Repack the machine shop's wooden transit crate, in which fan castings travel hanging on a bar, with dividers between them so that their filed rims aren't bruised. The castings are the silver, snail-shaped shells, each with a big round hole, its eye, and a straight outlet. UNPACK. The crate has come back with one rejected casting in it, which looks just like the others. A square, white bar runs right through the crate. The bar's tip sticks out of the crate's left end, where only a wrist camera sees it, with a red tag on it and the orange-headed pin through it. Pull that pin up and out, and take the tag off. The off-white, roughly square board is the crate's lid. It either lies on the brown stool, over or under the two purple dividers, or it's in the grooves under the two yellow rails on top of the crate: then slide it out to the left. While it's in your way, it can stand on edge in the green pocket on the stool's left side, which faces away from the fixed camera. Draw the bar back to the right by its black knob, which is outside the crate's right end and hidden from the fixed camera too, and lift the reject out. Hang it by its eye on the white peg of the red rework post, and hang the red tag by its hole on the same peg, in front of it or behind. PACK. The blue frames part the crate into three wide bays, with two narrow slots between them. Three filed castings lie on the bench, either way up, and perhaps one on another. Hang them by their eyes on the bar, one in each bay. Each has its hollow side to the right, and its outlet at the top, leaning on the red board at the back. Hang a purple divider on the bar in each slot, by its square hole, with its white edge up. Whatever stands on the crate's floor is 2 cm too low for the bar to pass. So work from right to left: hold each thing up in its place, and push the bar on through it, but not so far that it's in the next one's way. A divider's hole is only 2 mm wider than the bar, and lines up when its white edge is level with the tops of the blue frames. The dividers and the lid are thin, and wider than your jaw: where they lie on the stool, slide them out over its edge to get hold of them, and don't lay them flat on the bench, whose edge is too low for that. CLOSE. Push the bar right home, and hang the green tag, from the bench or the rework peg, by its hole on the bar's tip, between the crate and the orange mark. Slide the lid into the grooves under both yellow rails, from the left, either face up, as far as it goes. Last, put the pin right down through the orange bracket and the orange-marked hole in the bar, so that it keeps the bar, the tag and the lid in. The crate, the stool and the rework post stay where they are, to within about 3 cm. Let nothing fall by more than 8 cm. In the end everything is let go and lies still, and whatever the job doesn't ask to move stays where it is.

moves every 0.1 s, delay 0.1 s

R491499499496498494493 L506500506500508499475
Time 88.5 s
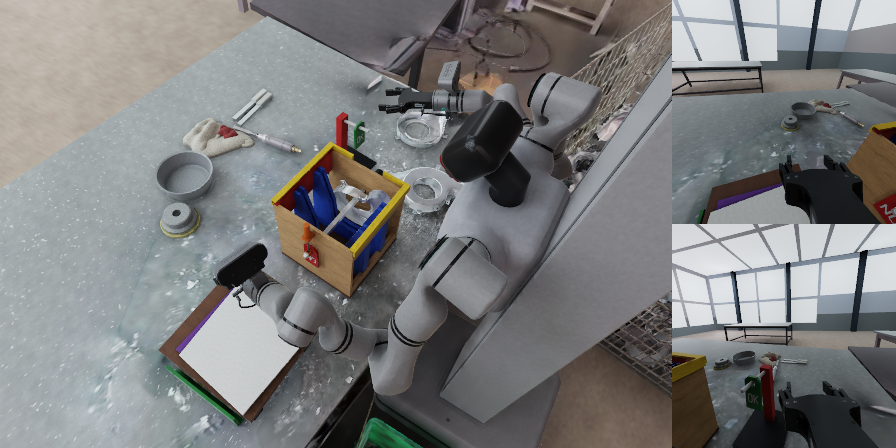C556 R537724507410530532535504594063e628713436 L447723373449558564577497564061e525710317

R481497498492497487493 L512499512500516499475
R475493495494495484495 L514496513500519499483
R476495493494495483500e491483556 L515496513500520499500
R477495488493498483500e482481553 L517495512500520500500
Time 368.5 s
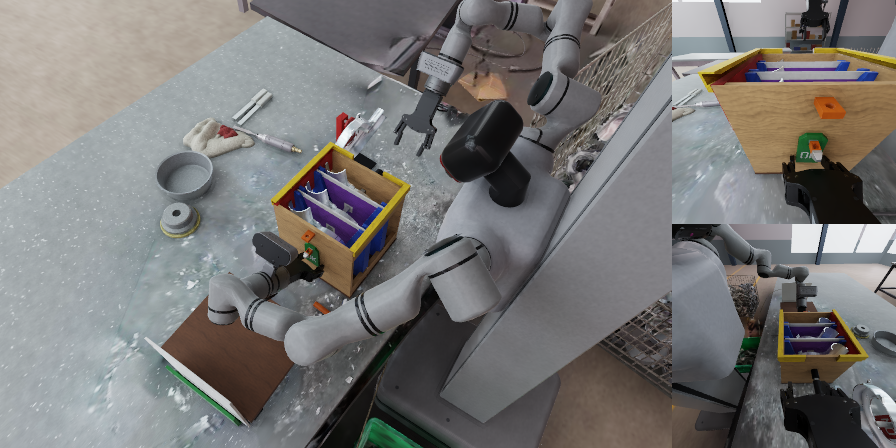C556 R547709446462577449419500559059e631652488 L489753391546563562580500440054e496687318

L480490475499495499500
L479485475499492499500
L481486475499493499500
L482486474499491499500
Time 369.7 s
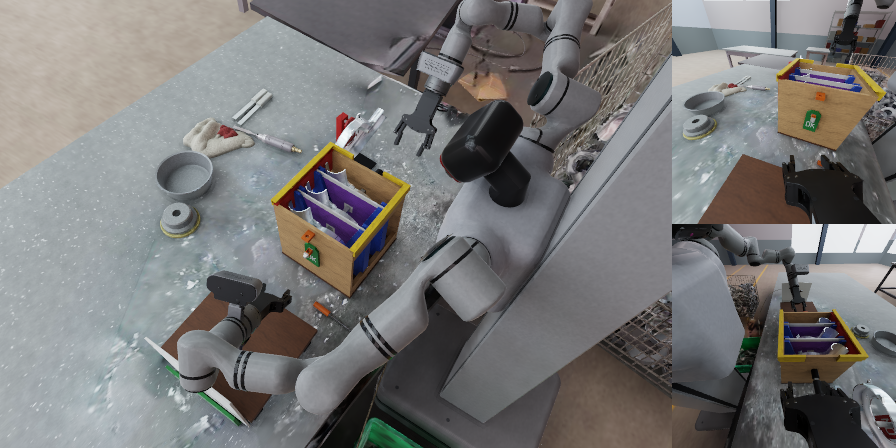C556 R548709446462577449419500559059e631652488 L468737362521567571597495476054e502677296

L484490472497487501500
L484489472497487502500e515496481
L483486471497486502500e517495481
L486490472496488502500
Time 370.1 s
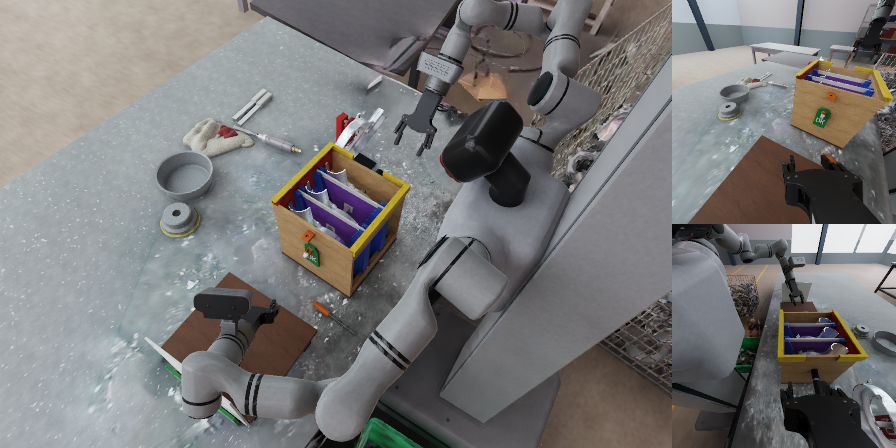C556 R548709446462577449419500559059e631652488 L461732352506570572600496495054e508674287

L484485469496486502500
L479478464496482503500
L477473459495480504500
L479470458495481503500
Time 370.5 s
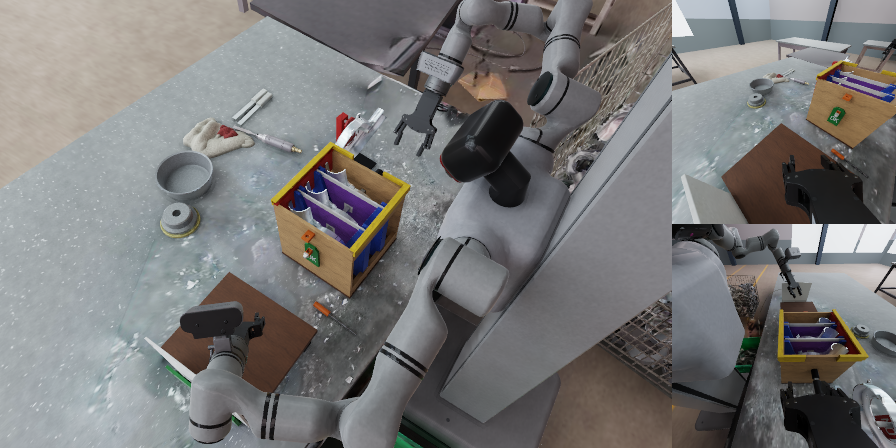C556 R548709446462577449419500559059e631652488 L453724339488573567598499519054e515668279

L481468458496481503500
L482467458496481503500
L487471458496480501500
L489473459497480501500e520484490
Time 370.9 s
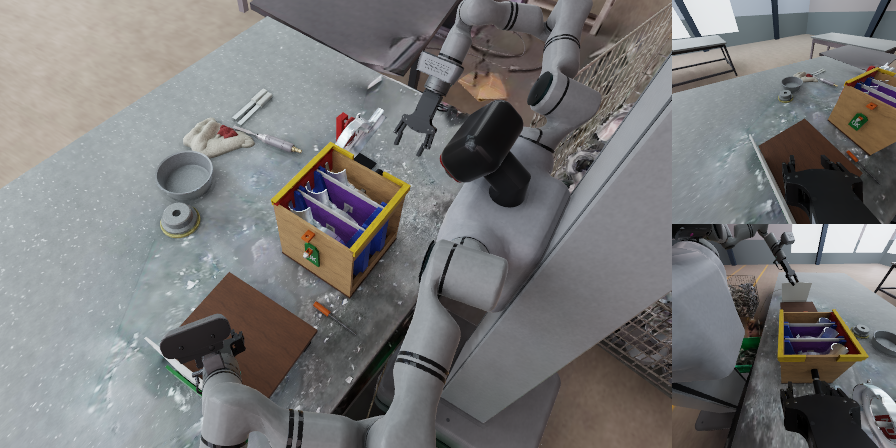C556 R548709446462577449419500559059e631652488 L446711323468576557589503546054e524660273

L497482461497481500500e522490491
L503492462497481498500
L511507466497482496500
L514515470498483496500
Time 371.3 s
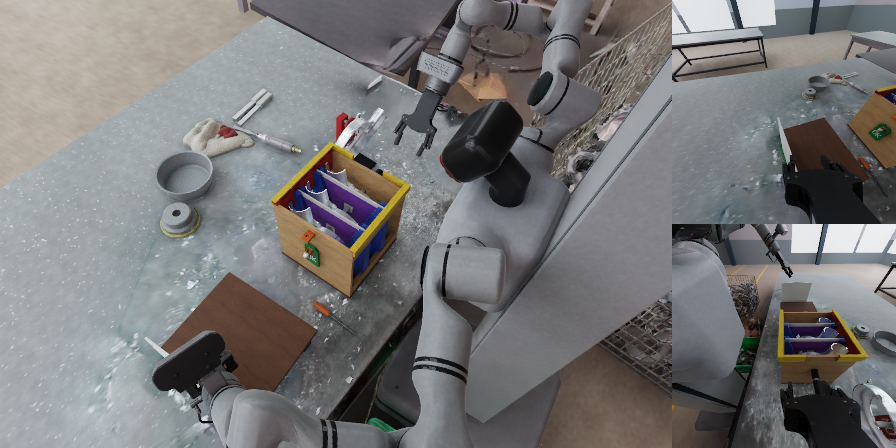C556 R548709446462577449419500559059e631652488 L447707308455578543572502570054e534656269

L513516478499488497500
L511514484499492498500
L510514489499493498500
L509513490499494498500
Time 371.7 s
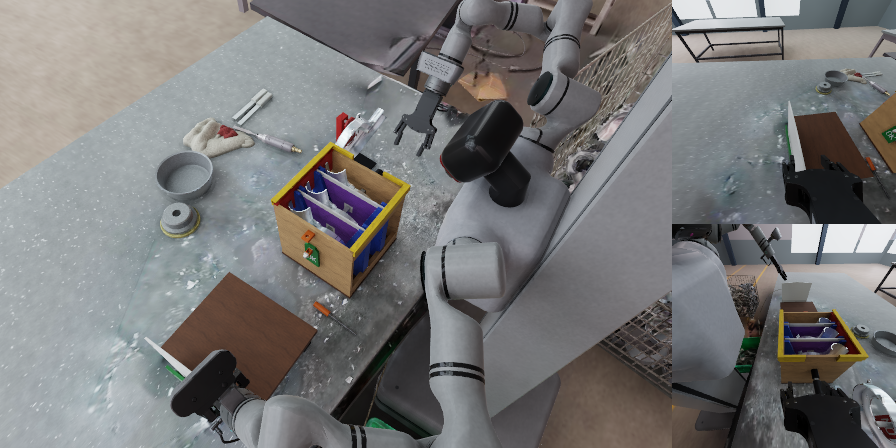C556 R548709446462577449419500559059e631652488 L451712303454580537563501577054e540656268

L507511492499495498500
L506509493499496498500
L505507494
L504506495500497499500
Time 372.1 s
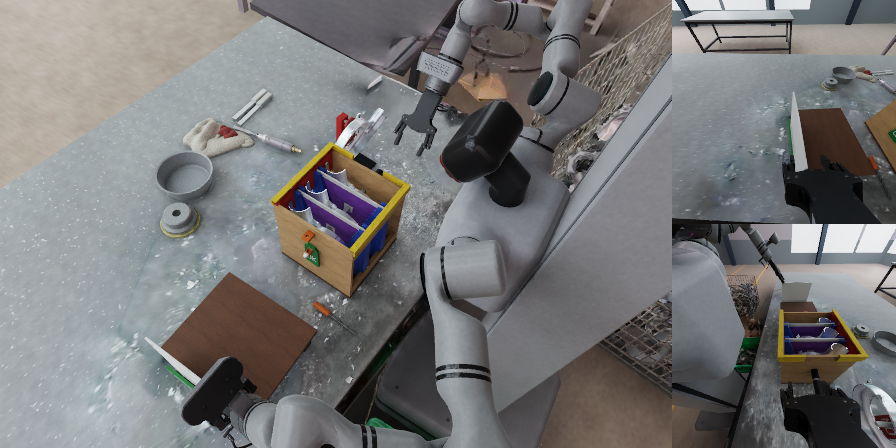C556 R548709446462577449419500559059e631652488 L454716301454582534559500580054e544656268

L504506496
L504506496499498499500
L504506495499498499500
L503504496
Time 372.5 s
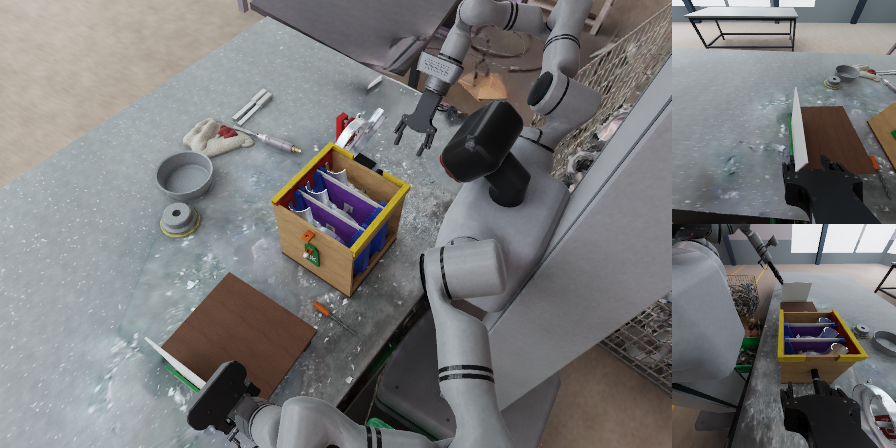C556 R548709446462577449419500559059e631652488 L455718300454582533557499582054e545657268

L502503497
L500501498
hold
hold
L498509501499499500475
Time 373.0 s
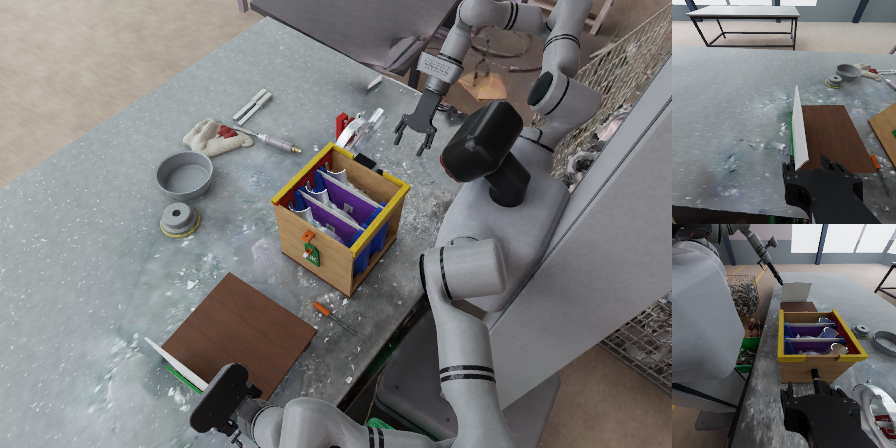C556 R548709446462577449419500559059e631652488 L456719299454583532556499583051e546658268

L496516502499499500475
L497513504500500501483
L496510503
L496510503
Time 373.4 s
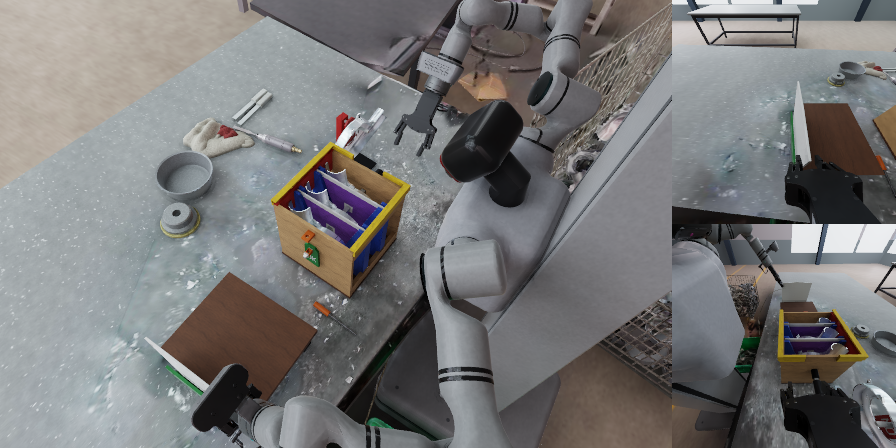C556 R548709446462577449419500559059e631652488 L455724300453582532556500583031e545660268

L496509503
L497505501
L497504500
L497505500
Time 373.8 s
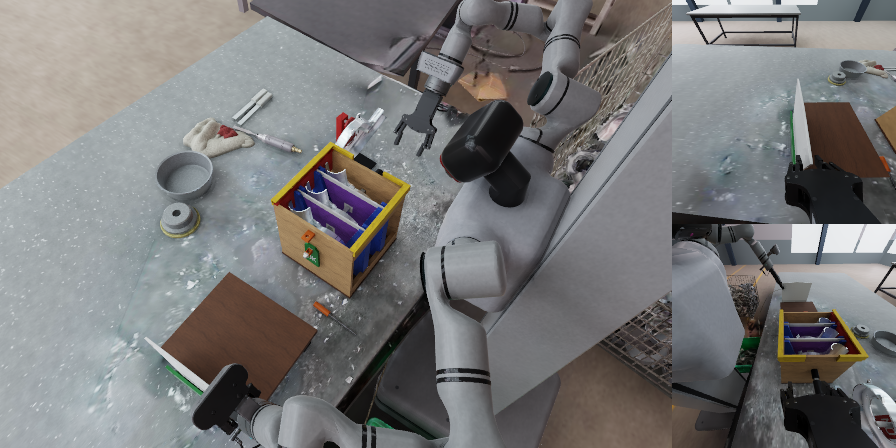C556 R548709446462577449419500559059e631652488 L453727301453582532556500583031e544662268

L497506501
L497506501
L497506501
L498503501
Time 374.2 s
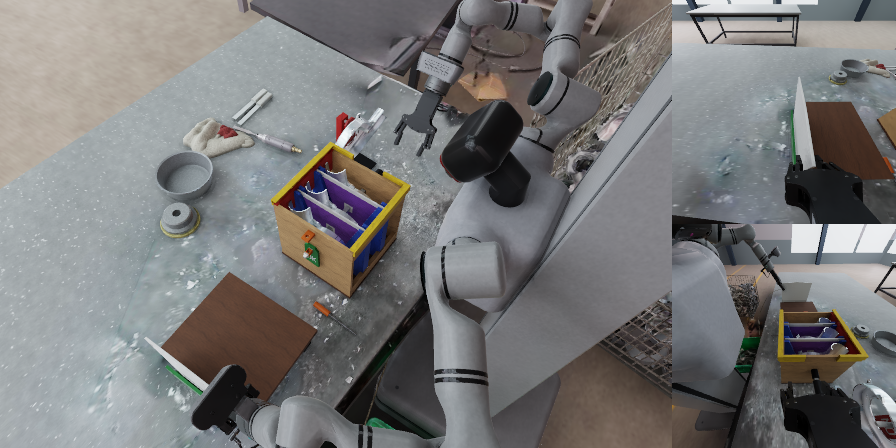C556 R548709446462577449419500559059e631652488 L453729301453582532556500583031e543663268

hold
hold
hold
L499500499499500500470
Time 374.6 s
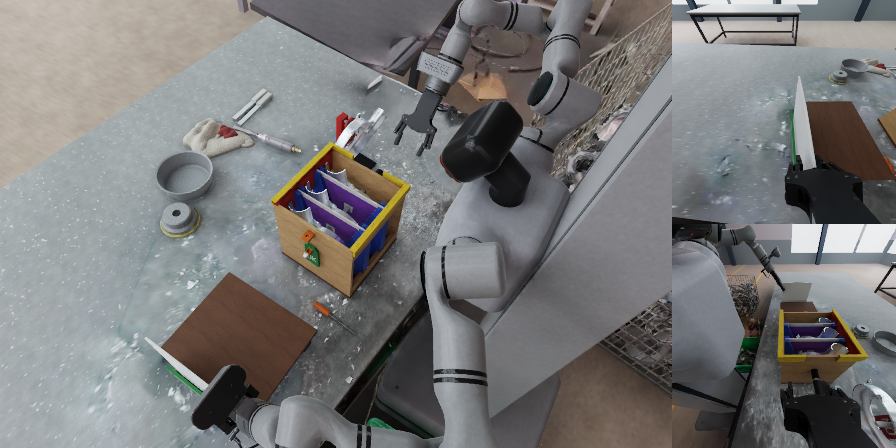C556 R548709446462577449419500559059e631652488 L453730301453582532556500583031e543663269

L499500500499500500470
L500500500500500500481
hold
hold
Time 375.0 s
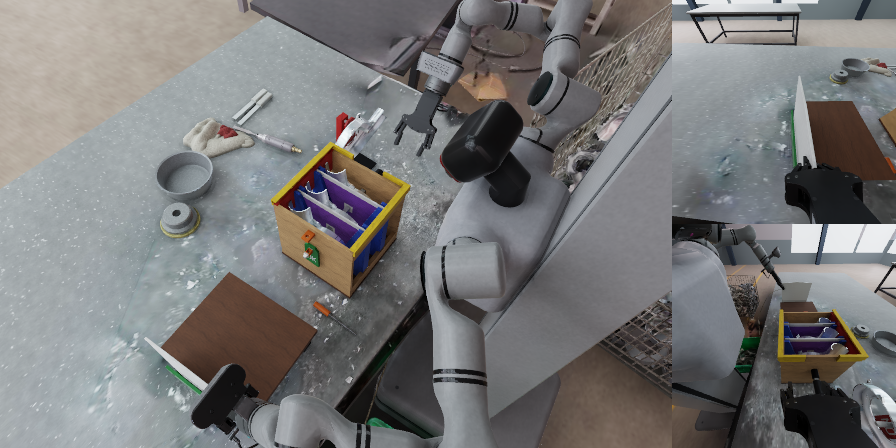C556 R548709446462577449419500559059e631652488 L452730301453583531556500583005e543663268

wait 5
L500490500
L499480500
L498464500
L500455501
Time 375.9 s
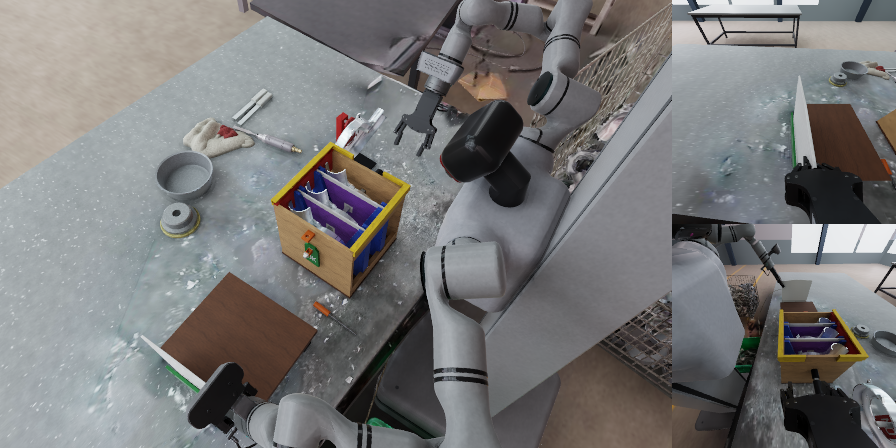C556 R548709446462577449419500559059e631652488 L452722301453582532555499583005e543659268

L499451501499501501496
L499452501499502501496
L495465505499509505496
L491478510498515509496
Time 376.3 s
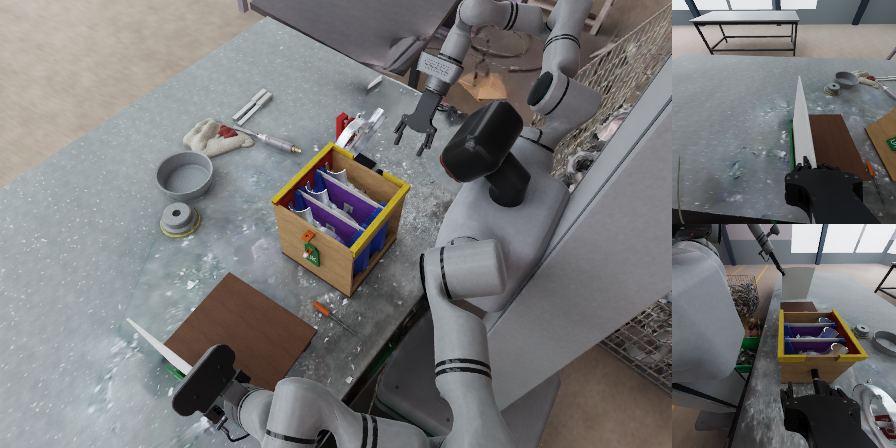C556 R548709446462577449419500559059e631652488 L451704302452581534561503579005e541652268

L490487512500516511496
L489487513501516512496e493521501
L492491513501515511496
L492493514501515512496
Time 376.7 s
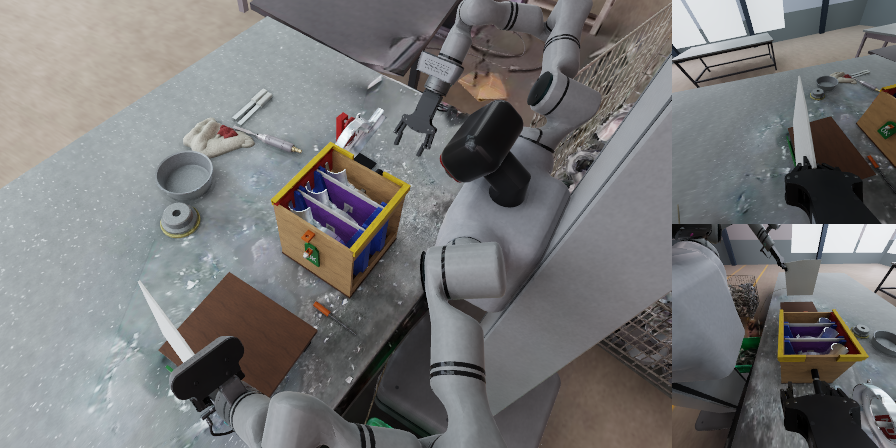C556 R548709446462577449419500559059e631652488 L447699307448572546578517561005e539658268

L494496513501515512496
L495498513501515512496
L497501513501515513496
L498503513501514513496
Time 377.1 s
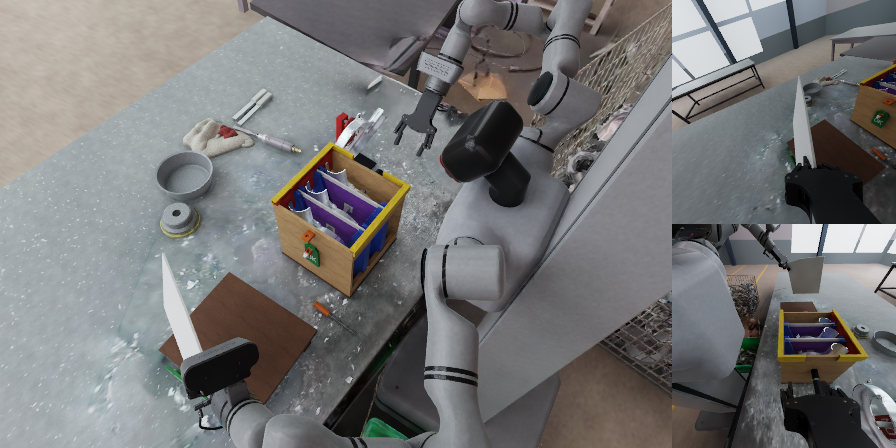C556 R548709446462577449419500559059e631652488 L446699311448564556584531544005e538665270

L501505512501513513496
L502506512501514514496
L503507512501513514496
L504507513501513514496
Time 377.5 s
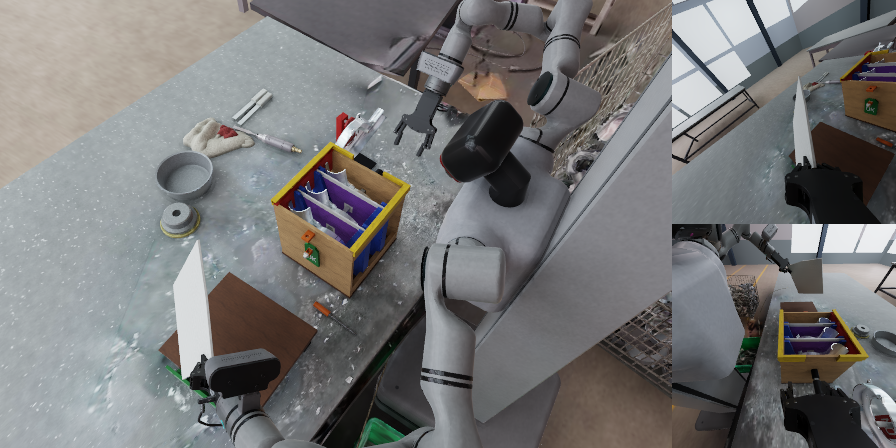C556 R548709446462577449419500559059e631652488 L447702315448554566584548526005e538674272

L505507513501513514496
L506507513501512514496
L507505514501511515496
L508504514501511515496
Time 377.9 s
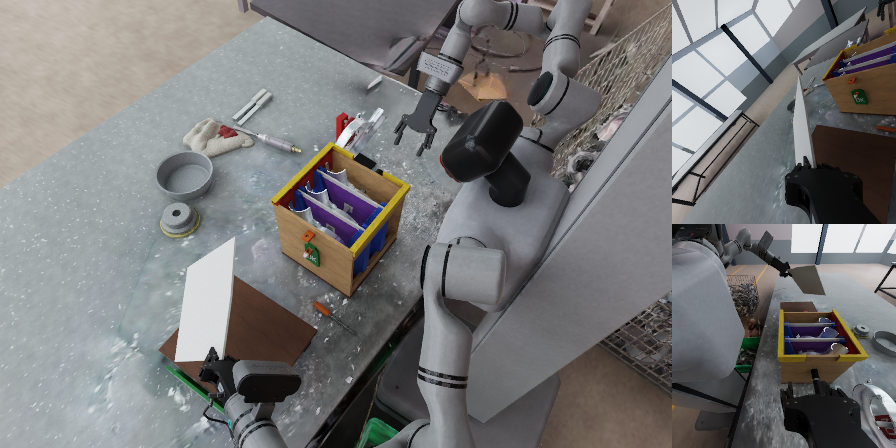C556 R548709446462577449419500559059e631652488 L449705320450543575574566511005e538682276

L508503514501511516496
L508502514501511516496
L510501514501510516496
L510500515501510517496
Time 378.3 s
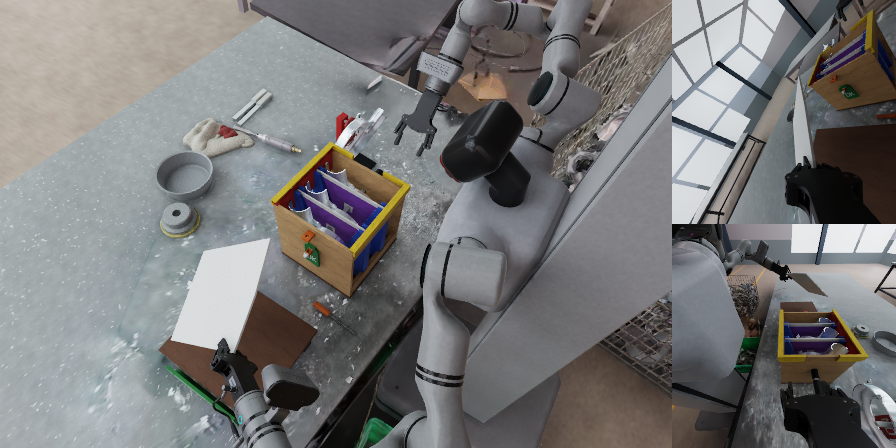C556 R548709446462577449419500559059e631652488 L453707325454532582557582500005e538688280

L511501515502510517496
L512500516502509516496
L513500516502509517496
L514501516502509518496
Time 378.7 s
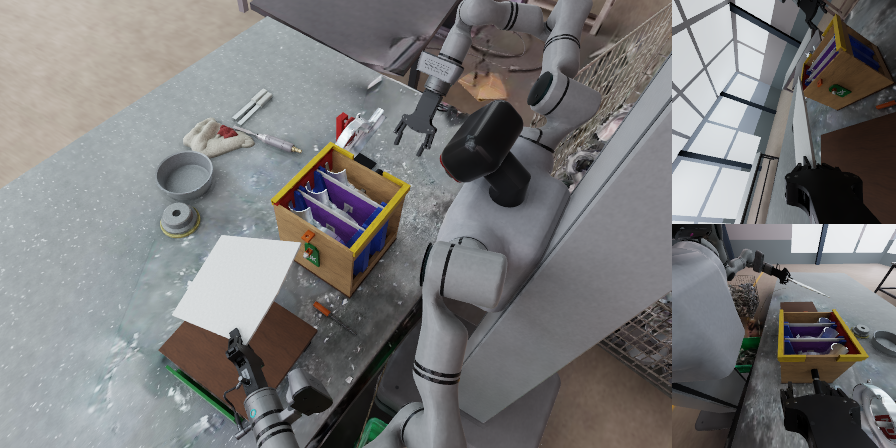C556 R548709446462577449419500559059e631652488 L458707330458520589534594494005e537693284

L515502516502508517496
L515502516502508517496
L515503515502507516496
L514503514502506514496
